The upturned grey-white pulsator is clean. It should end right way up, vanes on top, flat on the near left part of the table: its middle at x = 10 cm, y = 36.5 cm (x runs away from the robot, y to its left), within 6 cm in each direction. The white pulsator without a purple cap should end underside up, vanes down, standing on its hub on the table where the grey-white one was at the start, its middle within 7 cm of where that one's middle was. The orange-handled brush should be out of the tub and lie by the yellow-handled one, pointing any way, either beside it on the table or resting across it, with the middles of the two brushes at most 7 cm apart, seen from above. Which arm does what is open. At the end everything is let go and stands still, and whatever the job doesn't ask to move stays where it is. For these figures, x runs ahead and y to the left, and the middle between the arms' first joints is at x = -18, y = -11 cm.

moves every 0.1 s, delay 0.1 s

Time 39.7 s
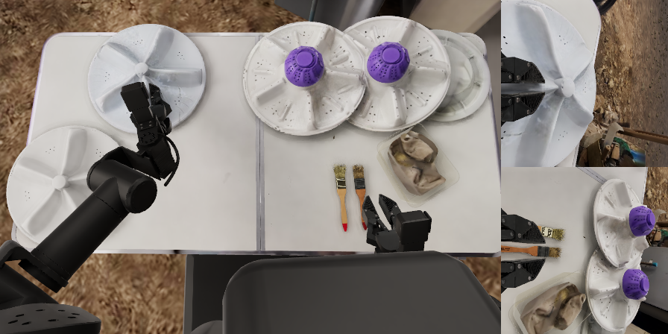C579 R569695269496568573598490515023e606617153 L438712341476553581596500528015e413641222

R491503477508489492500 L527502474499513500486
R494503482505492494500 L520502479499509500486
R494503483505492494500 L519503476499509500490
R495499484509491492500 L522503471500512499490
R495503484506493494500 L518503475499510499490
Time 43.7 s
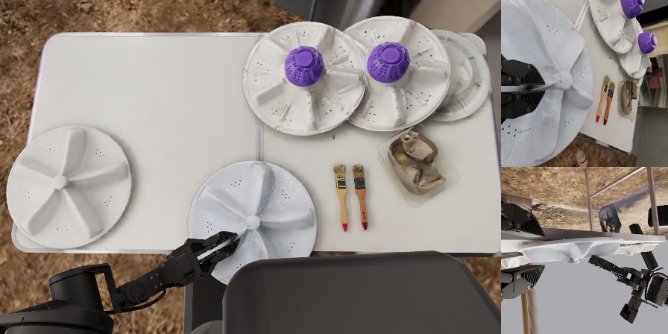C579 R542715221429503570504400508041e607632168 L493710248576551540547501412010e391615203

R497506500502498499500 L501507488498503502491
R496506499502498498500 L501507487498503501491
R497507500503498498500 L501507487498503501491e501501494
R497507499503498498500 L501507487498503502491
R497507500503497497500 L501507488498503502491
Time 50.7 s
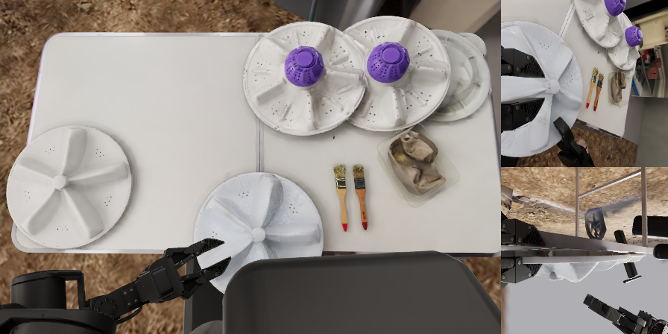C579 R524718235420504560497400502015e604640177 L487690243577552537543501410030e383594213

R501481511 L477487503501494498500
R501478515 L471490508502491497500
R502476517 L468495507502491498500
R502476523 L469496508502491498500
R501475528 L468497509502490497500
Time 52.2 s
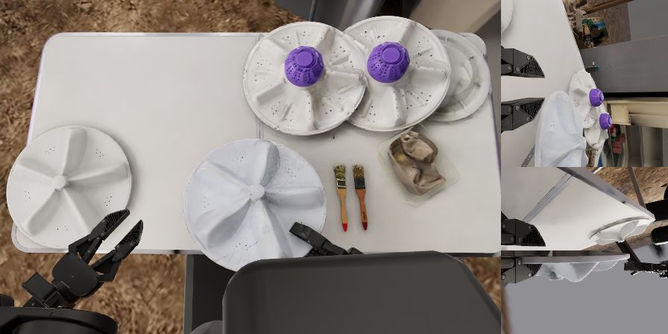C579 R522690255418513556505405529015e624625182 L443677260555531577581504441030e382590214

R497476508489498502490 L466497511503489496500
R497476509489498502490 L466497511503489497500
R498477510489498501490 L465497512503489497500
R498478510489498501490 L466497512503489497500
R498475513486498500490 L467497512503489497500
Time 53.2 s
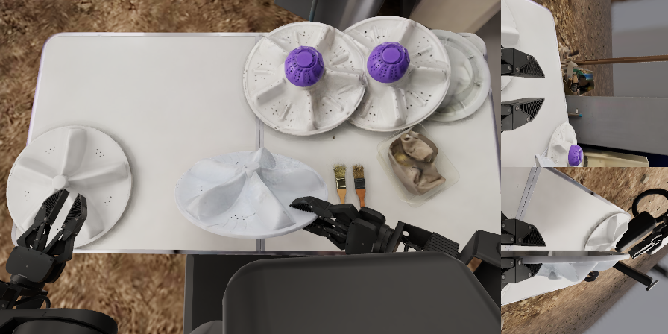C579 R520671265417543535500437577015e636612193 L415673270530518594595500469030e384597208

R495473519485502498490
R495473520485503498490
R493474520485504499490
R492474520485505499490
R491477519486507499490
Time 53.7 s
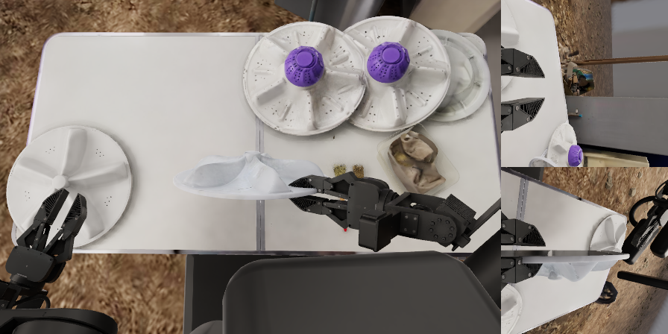C579 R519663273422558522502466594015e634618201 L415673270530518594595500469030e384597208

R489478517487508500490
R488482514486509501490
R487484512487510502490
R487487510488511504490
R486490508488511505490
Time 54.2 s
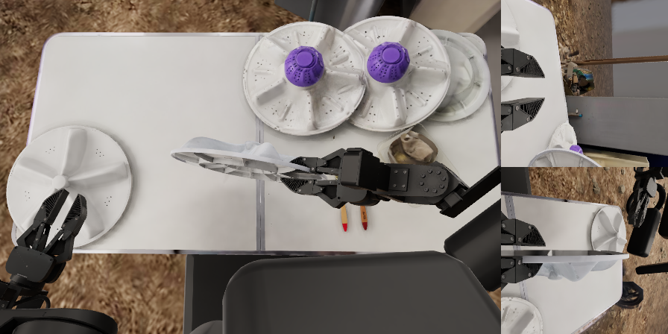C579 R516658279426566517518495598015e620635214 L415673270530518594595500469030e384597208

R487494506488512506490
R487495506489513507490
R488499502488514508490
R488501499488514509490
R489504497488514509490
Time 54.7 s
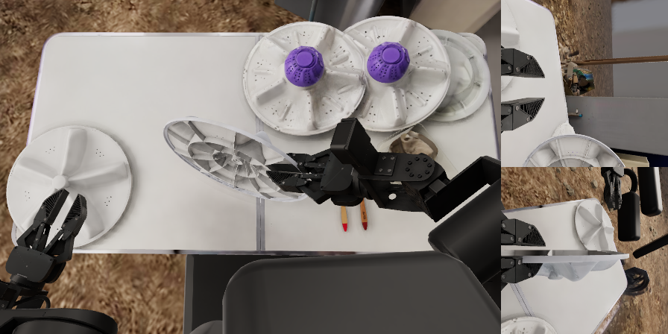C579 R510658280424562519538519590015e602647215 L415673270530518594595500469030e384597208

R492506499488514508490e487506485
R493507500488515510490e484507473
R492509498489515512490
R490511493489514512490
R488512490489513512490 Le500499495
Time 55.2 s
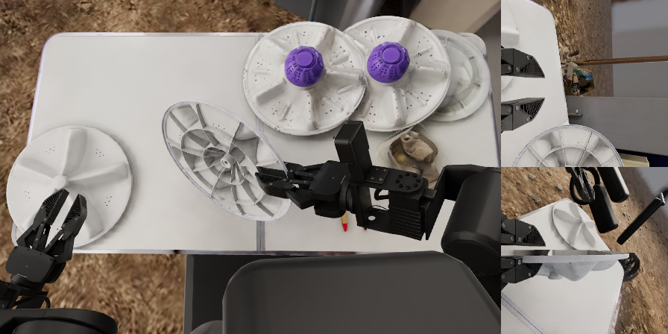C579 R505662278420554527553543573015e595651202 L415673270530518594595500469030e384597208

R488512491490513513490e503490456 Le500499495
R488514489490512514490e508486456
R489518485489510513490
R487517485490511514490
R486515487491511515490
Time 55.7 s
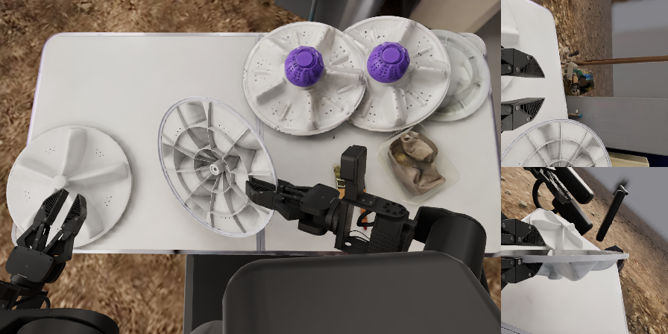C579 R500669275417541538555565552015e592647181 L415673270530518594595500469030e384597207

R486516485490510516490e493485467
R487517487490510516490e494486474
R488518487491510515490
R487519487491509516490
R487517489491509517490
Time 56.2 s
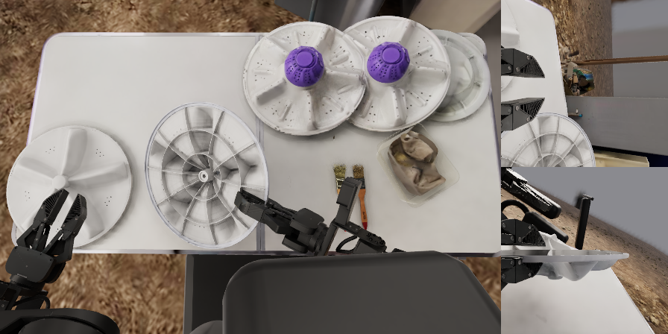C579 R495678269416526548543585531015e587640166 L415673270530518594595500469030e384597207

R489519491490509516490e494497493
R490519492490509517490e498499499
R491520491492506515490
R492517493492505513490
R494511497494504511490
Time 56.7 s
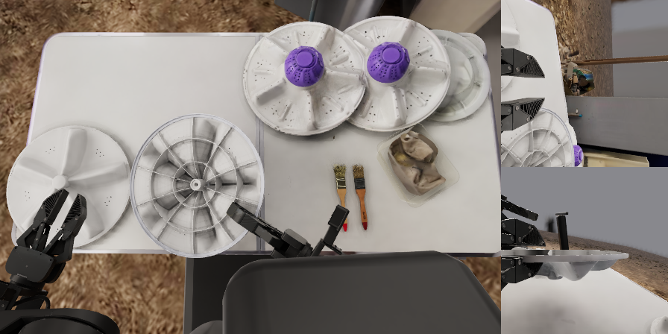C579 R491688265419512557522597510015e583639163 L415673270530518594595500469030e384597207

R496508500496503509490e508506510
R498507501496503507490e514506512
R497507498497500504490
R496505498497500504490
R498503500497501505490
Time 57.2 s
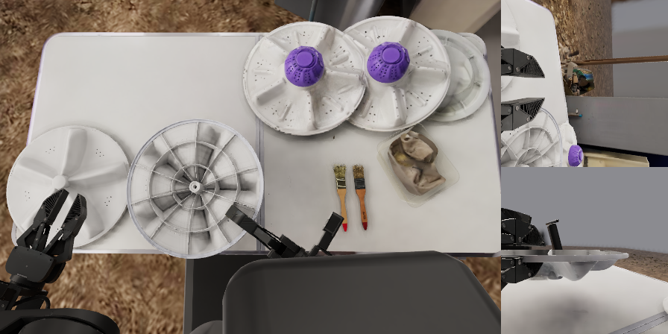C579 R490694264420508560511599501015e584641166 L415673270530518594595500469030e384597207

R498503500497501505490e507504508
R498503501498501505490e509505510
R498502500
R497498499
R499496501
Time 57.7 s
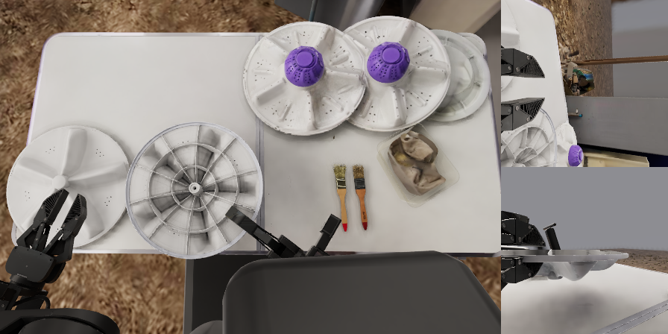C579 R489697264421506560505600497015e585643169 L415673270530518594595500469030e384597207

R499496501
R499496501
R499496501
R499497501
R499498501
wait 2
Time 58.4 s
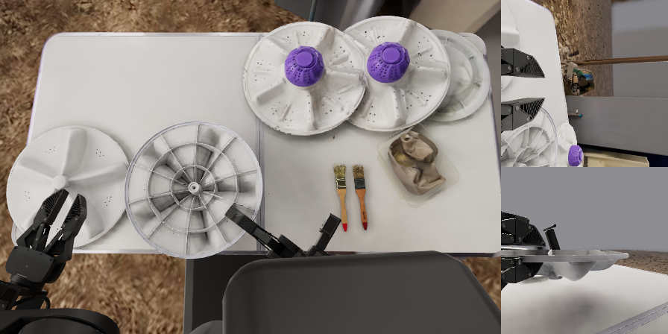C579 R489696264420505560505600497015e585643169 L415673270530518594595500469030e384597207

hold
R500509502
R501520504
R501528503
R501529502
R500523501e503507515
R500517501e506506514
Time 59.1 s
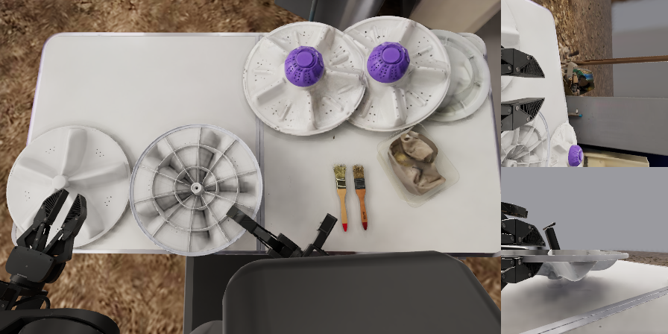C579 R489706265421505561504600497015e583646173 L415673270530518594595500469030e384597207

R499508499500499499528
R500504498500500499528
R501504498499500499524
R502506497499500499510
R501506497
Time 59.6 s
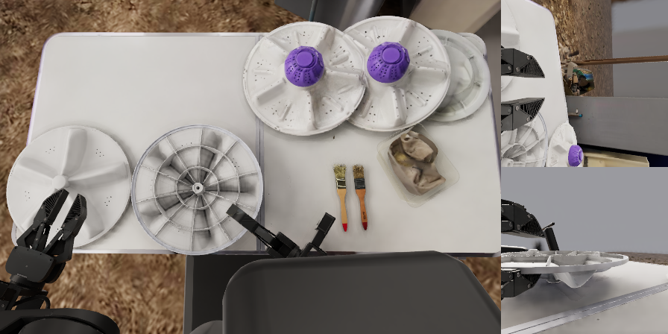C579 R489707266421504561503600498039e584647177 L415673270530518594595500469030e384597207

R501506497
R501504498
R501503499
R509502493
R516500488
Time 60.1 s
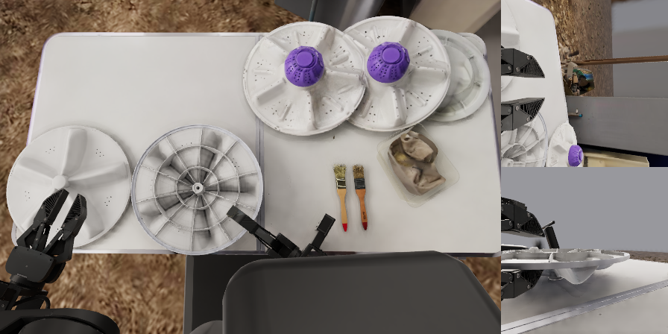C579 R489708265421505561504600497041e584647176 L415673270530518594595500469030e384597207

R526500482
R530499479
R520500485
R516499487
R517495488e517490494
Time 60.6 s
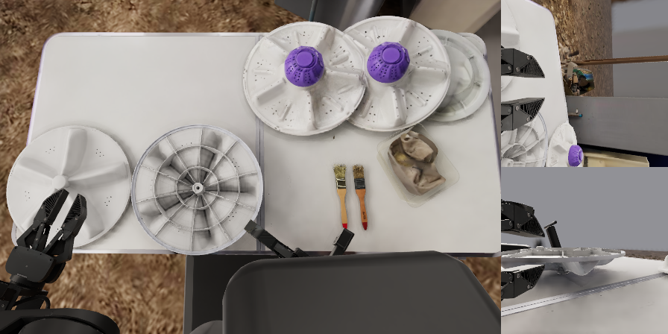C579 R499708257421505561504600497041e592642171 L415673270530518594595500469030e384597207

R520498487e518489494
R515484487
R514471488
R510480493
R504494497
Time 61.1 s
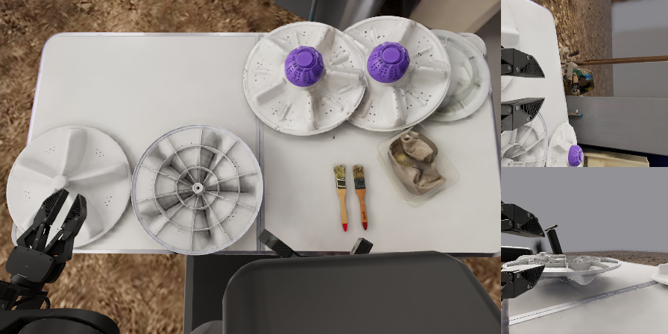C579 R507701251421505561504600497041e599636167 L415673270530518594595500469030e384597207

hold
hold
hold
hold
hold
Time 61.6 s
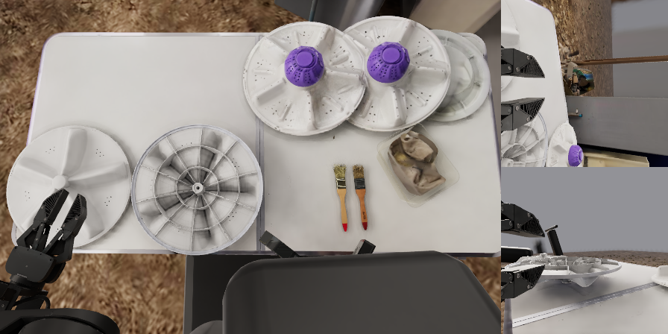C579 R507700251421505561504600497041e600635166 L415673270530518594595500469030e384597207

hold
hold
hold
hold
hold
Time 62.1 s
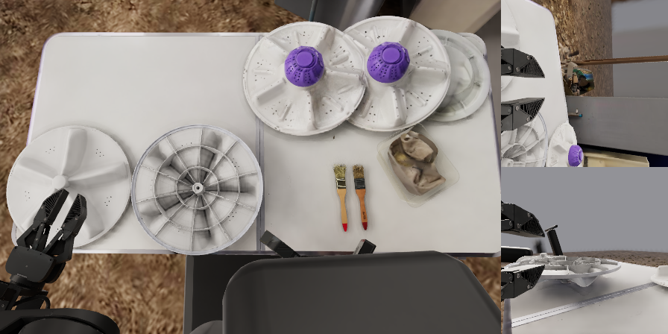C579 R507700251421505561504600497041e601635166 L415673270530518594595500469030e384597207

hold
hold
hold
hold
hold
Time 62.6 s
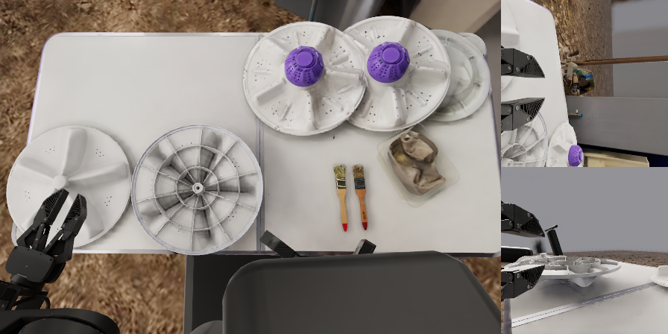C579 R507700251421505561504600497041e601635166 L415673270530518594595500469030e384597207

done
